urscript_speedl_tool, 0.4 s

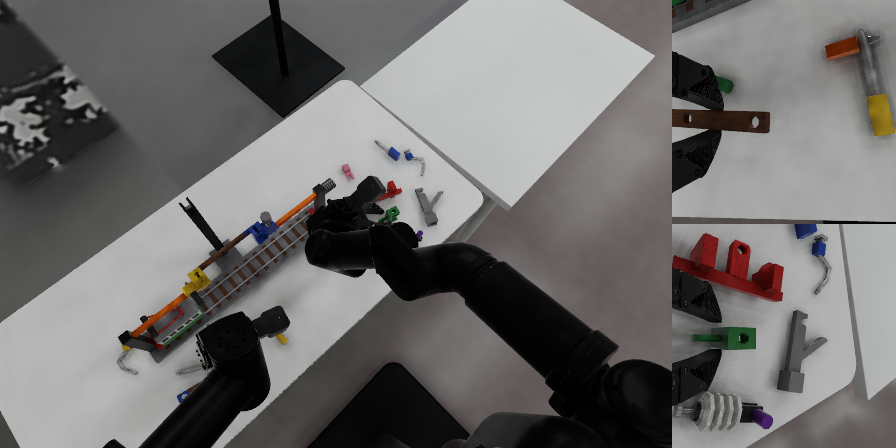R 129 1023 449, 61 71 35, 49 1 -87, 27. L -249 992 58, -20 97 -15, 49 -3 -87, 18. Camera 1053, 0 92 39, 100 0 0

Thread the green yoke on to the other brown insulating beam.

speedl(in_tool([-0.001, 0.000, 0.000, 0.00, 0.00, 0.00]), a=5) # right
rq_move(171) # right
speedl(in_tool([0.000, 0.000, 0.000, 0.00, 0.00, 0.00]), a=5) # left
rq_move(255) # left
